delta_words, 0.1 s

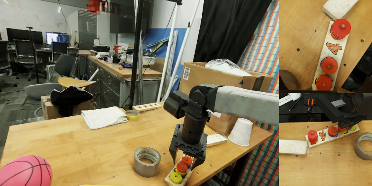R 177 357 390, 13 93 34, 92 1 -39, 51. Camera 409, 3 32 95, 100 -10 0

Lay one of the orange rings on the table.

R left 3 down 11 away 2 tipnear 1 tipright 1 close 1
